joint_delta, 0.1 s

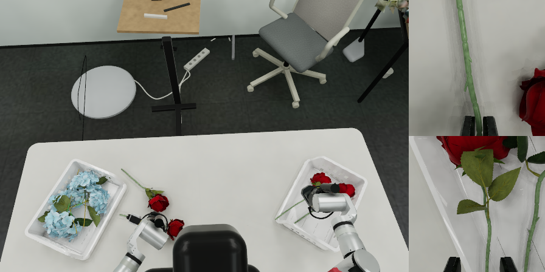R joints -24 -66 19 -72 -70 48 -30, 382 -491 119, 33 -1 -94, -82 -49 -29, 35. L joints -18 23 -26 -96 0 70 -14, 320 213 34, 35 13 -93, 88 -39 28, 6. Camera 44 -10 1417, 46 -2 -89, -4 -100 0

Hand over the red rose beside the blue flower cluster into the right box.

L503508505465507528504494
